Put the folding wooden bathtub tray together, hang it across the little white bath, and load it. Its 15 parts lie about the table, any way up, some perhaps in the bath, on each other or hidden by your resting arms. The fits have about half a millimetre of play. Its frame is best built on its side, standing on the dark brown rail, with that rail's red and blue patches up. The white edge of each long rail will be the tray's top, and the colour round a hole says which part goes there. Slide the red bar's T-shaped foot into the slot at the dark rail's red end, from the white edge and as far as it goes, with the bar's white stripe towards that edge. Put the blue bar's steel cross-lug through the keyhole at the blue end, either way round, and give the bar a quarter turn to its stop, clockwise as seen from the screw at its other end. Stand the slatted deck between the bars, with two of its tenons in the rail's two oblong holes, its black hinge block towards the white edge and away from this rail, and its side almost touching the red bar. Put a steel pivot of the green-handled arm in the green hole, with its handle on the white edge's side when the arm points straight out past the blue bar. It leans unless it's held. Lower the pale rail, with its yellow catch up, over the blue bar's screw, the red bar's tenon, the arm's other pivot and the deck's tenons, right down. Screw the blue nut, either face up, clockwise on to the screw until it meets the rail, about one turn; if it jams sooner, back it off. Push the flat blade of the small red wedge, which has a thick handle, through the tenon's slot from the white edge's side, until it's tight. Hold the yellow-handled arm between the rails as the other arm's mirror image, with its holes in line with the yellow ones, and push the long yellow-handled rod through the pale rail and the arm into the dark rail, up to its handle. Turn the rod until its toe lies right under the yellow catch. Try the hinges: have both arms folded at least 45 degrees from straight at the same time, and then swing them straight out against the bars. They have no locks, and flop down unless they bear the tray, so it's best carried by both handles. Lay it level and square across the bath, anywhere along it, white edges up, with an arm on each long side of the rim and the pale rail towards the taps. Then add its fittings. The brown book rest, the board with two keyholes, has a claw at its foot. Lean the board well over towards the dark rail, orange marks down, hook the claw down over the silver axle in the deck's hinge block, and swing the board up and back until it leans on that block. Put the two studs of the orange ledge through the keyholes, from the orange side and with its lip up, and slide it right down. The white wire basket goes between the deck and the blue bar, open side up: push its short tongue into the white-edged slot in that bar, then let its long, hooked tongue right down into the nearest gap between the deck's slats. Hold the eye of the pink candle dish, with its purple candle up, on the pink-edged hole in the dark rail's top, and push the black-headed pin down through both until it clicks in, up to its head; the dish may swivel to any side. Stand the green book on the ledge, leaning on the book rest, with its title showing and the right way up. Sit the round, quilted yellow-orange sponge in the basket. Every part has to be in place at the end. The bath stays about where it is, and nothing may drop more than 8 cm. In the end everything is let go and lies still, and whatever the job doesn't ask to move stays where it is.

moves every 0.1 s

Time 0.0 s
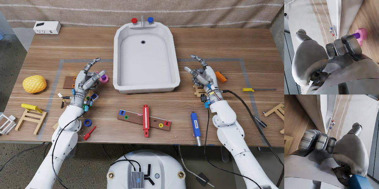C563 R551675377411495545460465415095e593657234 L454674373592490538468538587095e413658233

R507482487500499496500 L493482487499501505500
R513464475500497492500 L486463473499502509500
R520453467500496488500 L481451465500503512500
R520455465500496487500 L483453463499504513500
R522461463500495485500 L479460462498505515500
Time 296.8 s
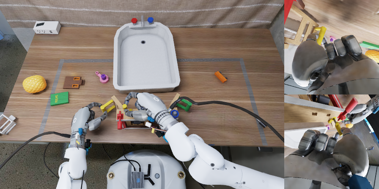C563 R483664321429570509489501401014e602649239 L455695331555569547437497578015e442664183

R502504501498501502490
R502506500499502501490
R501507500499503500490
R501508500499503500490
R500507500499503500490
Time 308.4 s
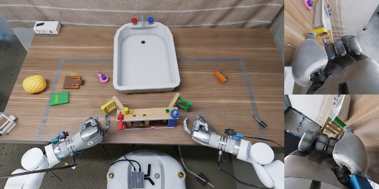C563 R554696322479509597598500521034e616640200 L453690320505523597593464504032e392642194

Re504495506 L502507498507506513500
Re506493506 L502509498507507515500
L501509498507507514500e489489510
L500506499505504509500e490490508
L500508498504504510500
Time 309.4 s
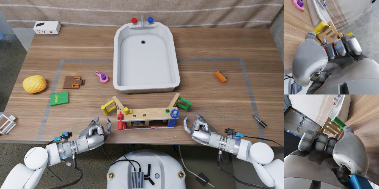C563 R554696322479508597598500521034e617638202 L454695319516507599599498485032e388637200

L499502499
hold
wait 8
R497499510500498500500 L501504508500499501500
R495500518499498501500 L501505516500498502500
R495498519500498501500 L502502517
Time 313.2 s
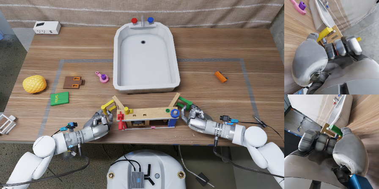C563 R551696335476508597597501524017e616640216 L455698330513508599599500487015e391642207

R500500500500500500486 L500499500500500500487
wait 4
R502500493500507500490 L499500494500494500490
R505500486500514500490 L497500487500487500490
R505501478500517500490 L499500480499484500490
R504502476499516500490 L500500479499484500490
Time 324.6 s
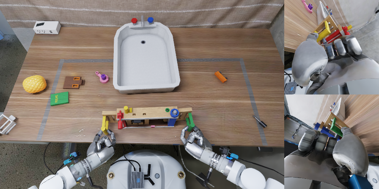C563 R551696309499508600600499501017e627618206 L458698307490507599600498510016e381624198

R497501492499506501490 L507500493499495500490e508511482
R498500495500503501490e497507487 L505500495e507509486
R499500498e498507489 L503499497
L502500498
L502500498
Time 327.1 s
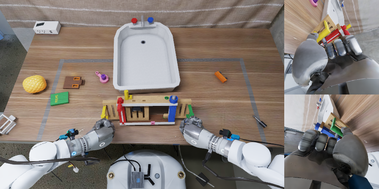C563 R549687315508541591600498492017e629607210 L458689314491539591600502509016e378618206

R494482517490499499490 L495483525490500499490
R496486512489499499490 L496486519490500499490
R496488509489499499490 L496489514489499500490e503510527
R497490507489499499490 L497490511489499500490e506516527
R497489509489499499490e498510523 L499489512489499499490
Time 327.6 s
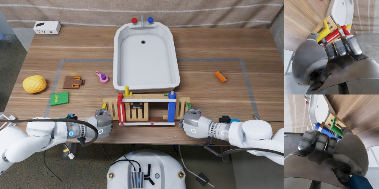C563 R549685318509563577600495492017e628606222 L457687318492562578600504507016e380623221

R497488510489499500490e495524522 L498489513489499499490
R497490509488499500490 L498490512489499499490
R496489509488499500490 L497490512489499499490
R496491508488500500490 L498491511489498499490
R497493507488500500490e485522531 L498493511489498500490
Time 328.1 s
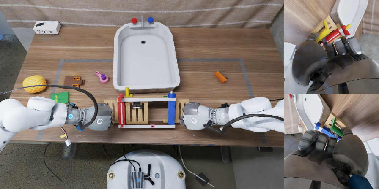C563 R549684318509578562600494494017e625617233 L457686318492578562600505506016e384625235

R497495506488500501490e485514531 L498494510488499500490
R497496505488500501490 L498496509488499499490e506487534
R497497503487500500490 L498497508488499499490e505483532
R497498503487499500490 L497499506487498500490
R497499503487499500490e488487532 L498500506487498500490
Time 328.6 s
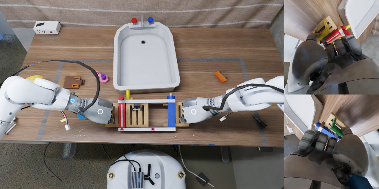C563 R549685318508591539600493496017e618621249 L457686318492591540600507504016e390622252

R497499502486500500490e489483531 L498501506487499499490
R498499501486500500490 L499501506487499499490
R498501501487500500490 L498501505487499500490
R498501500486499500490 L498501504487499500490
R498500499486499500490e485465532 L498501504487499500490
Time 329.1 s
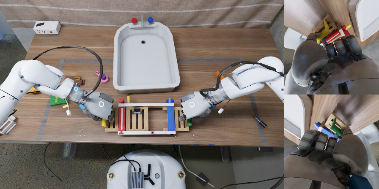C563 R548688318508598516600493497017e612612263 L457689317492598516600508503016e396612266

R499499500486499499490 L499501504487499500490
R499500500487500499490 L499502505488499500490
R498501500488500499490 L498503505489499500490
R499500500492499500490 L499501505494499501490
R499500501497499500490 L499502505
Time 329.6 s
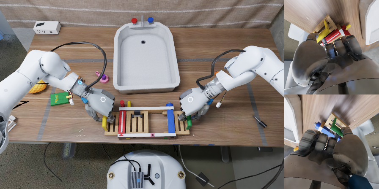C563 R548690317508600498600492499017e604602275 L457691317492600498600509501016e406605277

R498502500 L499503505e504490505
R498504498e497490503 L499506504e504489505
R497505498e497488504 L497505504
L499502504
R499498499 L499501504
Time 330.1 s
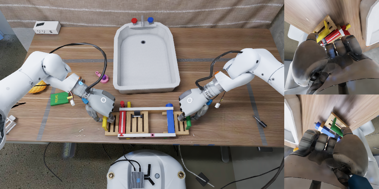C563 R548692318508600498600492499017e602599277 L457693317491600498600509501016e406602278

R499497498 L499500504
R498498498 L500500504
R498498498 L500500504
R499498498 L499500504
R499498498 L499500504
R498498498 L500500504
R498498498 L500500504
R499498498 L499500504
R499498498 L499500504
R498498498 L500500504
R498498498 L500500504
R499498498 L500500504
R499498498 L500500504
R498498498 L500500504
R498498499 L499500504
R499498498 L500500504
R498498498 L500500504
R498497498 L500500504
R499497498 L500500504
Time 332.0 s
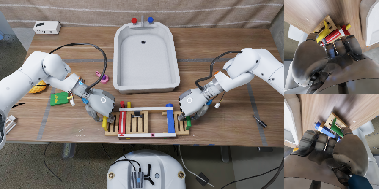C563 R548692318508600498600492499017e602599277 L457693317491600498600509501016e406602278

R498498499 L500500504
R498498499 L500500504
R498498498 L500500504
R498498498 L500500504
R499499498 L500502504
R499500498 L500503504
R498501498499500500504 L500504504500499500505
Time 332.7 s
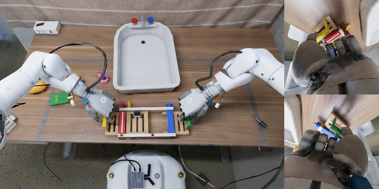C563 R548692318508600498600492499017e602598277 L457693317492600498600508501016e407602279

R498502498e497491503 L500504504e505493505
R498502498499500500514e497491503 L500504504501499500514e504493504
R498498498 L499503504
R498498498499500501495 L500502503501500501496
R500499499500500501490 L500499503500500500491
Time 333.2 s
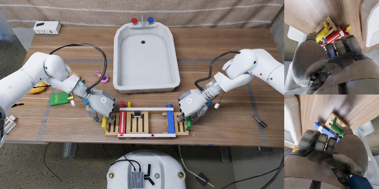C563 R549693317508600497600492499020e601597278 L457695317491600498600509502020e407600279

R499498499500500501495 L500499503500500500495
R497498500 L503498504
R497498500 L503498504
R497498500 L503498504
R497498500500500501510 L503498504501499499511
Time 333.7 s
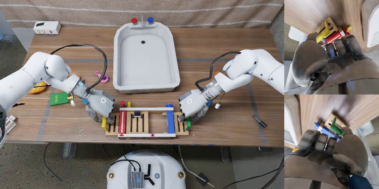C563 R549693317508600497600492499019e602596277 L457695317491600497600509501018e408600280

R497498500500500501510 L503498504501499499511
R498499499499500500514 L502499503501499500515
R499499499499500500512e497490503 L500499502501499500511
R500499500506500501506e514486491 L499499503507500499506e484489490
R504498501514500502500 L498499503514501499500e470486478
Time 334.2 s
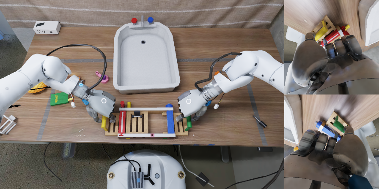C563 R547693318506600504600494499034e604594275 L458695318493600504600507502034e404599277

R505499501517500503500 L496500502517501499500
R505500499516500504500 L498501500517502499500
R503501499516499504500 L500502500516502498500
R503502499516500504500 L501502501516501498500
R502503497516500504500 L499504501517501498500
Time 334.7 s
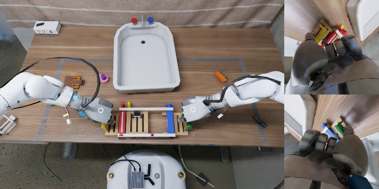C563 R549694320502595531600498499034e618593260 L457696319497595530600504500034e390597264

R503504496515500503500 L499504500517501498500
R502504494508500502500 L500502499509500499500
R501503493 L500501498
R501502497 L498500502
R502502498 L497500503
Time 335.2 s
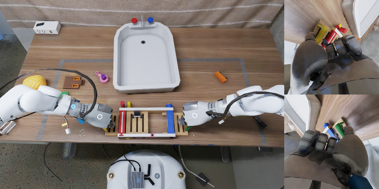C563 R549694320499590544600501500034e623595252 L457697318500590543600501499034e385597256

R502502498 L497500503
R502502498 L497500503
R502502498 L497500503
R502502498 L498500503
R502501499 L499500502
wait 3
Le499514495
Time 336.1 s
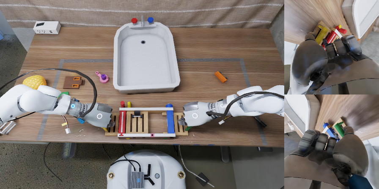C563 R549695319500590544600501500034e623595252 L457697319499590544600502499034e385599255

Le499528490
Le500536487
L502500500e502537487
L503500500e505538488
L502500500e504526492
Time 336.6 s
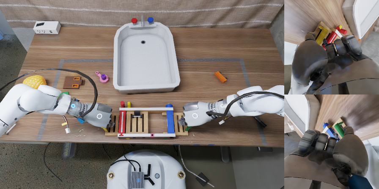C563 R549695319500590544600501499034e623595252 L456698319498590544600502499034e385613251

L502499500
hold
hold
hold
hold
Re502514494
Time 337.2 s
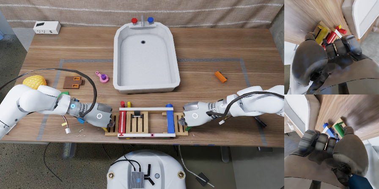C563 R550694319500590544600500499034e623596251 L457697319499590544600501500034e386616250

Re503528489
R498502499e502536487
R498504496e499539487
R498504496e497541486
R497503496e494542487
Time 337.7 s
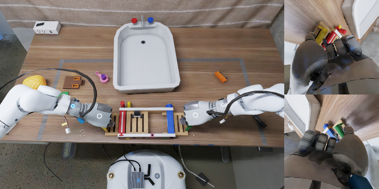C563 R550694320501590544600499500034e623609247 L457697319499590544600501500034e386616250

R497503497
R497503497
R499502498
hold
hold
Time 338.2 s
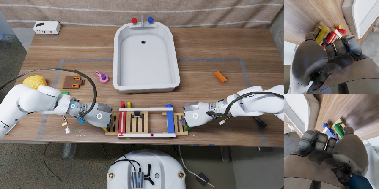C563 R550695319500590544600500499034e623614244 L457697319499590544600501500034e385615249

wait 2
R498500500507500500500 L500500500507500500500
R498500500515500501500 L500500500515501501500
R501502496517500500500 L500501496517501501500
R502504492516500500500 L502501494516501501500
R501504492516499500500 L502502494517501501500
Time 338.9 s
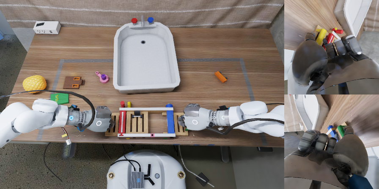C563 R549693322500574567600501499034e627609233 L456697320499575566600502500034e380611238

R501505491515499500500 L502502494517501501500
R500505491515500501500 L502503492516501500500
R499506491515500501500 L503503493516501500500
R500507491517500501500 L503504492515501501500
R499507490518500501500 L503504492515501500500
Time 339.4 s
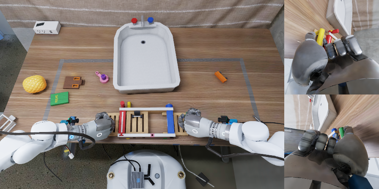C563 R549692323500550586600500500034e628608222 L456696320500551586600503499034e377607227

R499508488509501501500 L502503494509500499500
R499510487 L500504493
R500503496e500503496
hold
hold
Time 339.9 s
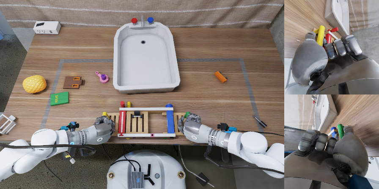C563 R549695319501547588600501499034e628609218 L457697319500547588600502499034e377609223

hold
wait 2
R500501499 L500498503
R500502498 L499496505
L499496505
Re500507494 L500498503
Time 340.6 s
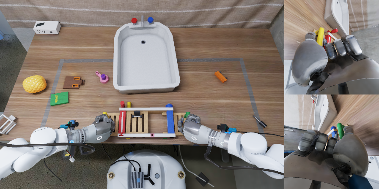C563 R549695319500547588600501499034e628610218 L456697320500547588600502499034e377609224

Re500507494
hold
hold
R501500500500500500465 L500500501500500500465
R500500500500500500465 L500500501500500500465
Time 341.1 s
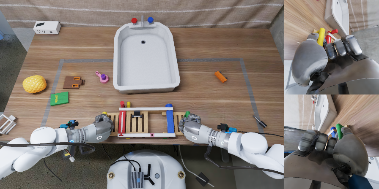C563 R549695319501547588600501499017e628611217 L456697320499547588600502500014e377609224

R499500499500499500486 L501499499500500500489
R499500500500499500486 L501499499500500500489
R499500500500500500486 L501499499500500500489
hold
hold
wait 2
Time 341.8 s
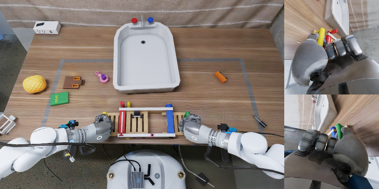C563 R549695319500547588600501499017e628612217 L456696320499547588600502500014e377608224

R498496499 L503496500
R497493499 L504493500
R495490499e500506493 L505490501
R494488500e499513489 L506488501
R494477505 L505478505
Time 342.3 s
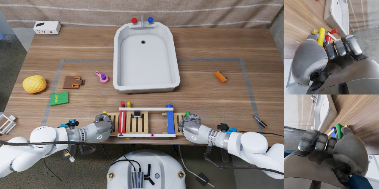C563 R549693318502548588600499498017e628613215 L457694320498548588600503500014e377607223

R495467509 L504469507
R496462512502498501490e500503495 L504464509
R496462511502498501490e499511494 L504464508
R496461514 L503464511
R496458517503499501490 L503463514501500499490
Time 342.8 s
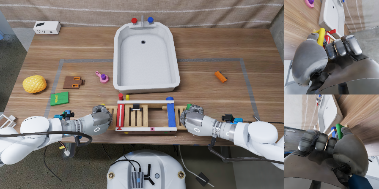C563 R549679323501549587600500499017e628614215 L457679323498548587600503501014e377606222

R496462525503498500490e498502516 L503466520e501514507
R495465532502498500490e497505525 L503468528502500499490e504528512
R495472540503499502490 L503476536503499499490
R495478544503498502490 L502482540503499499490
R496486534 L503489530
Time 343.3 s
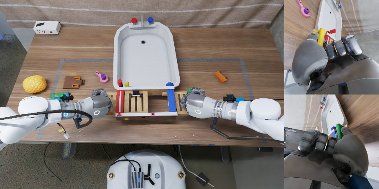C563 R549671337499548587600500501017e626616226 L457671336497548588600503502014e380616230

R495487535e486527525 L502492531e512526523
R494489537e483530528 L501494535e514525527
R493490532 L501494530
R494488534 L501492531501499499490
R495491537502499501490 L501495533
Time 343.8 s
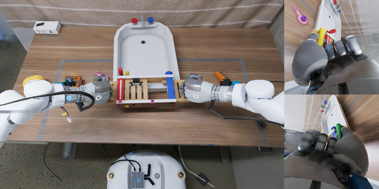C563 R549670352499548588600499502017e620625238 L457670350496548588600503503013e386624241

R495491532 L502495529
R495489533 L501494530
R495491536501498501490 L501496533501499499490
R495491532 L502495529
R495490532 L501495530
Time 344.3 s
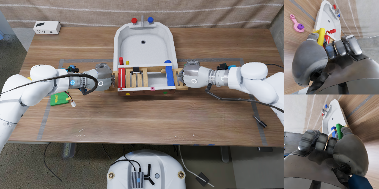C563 R549670366498548588600499503017e614627250 L458670363495547588600503504013e391626251

R495492533 L500496532
R495491530 L501495528
R495493526 L501497524
R496496522 L501500521
R496497519 L502501517
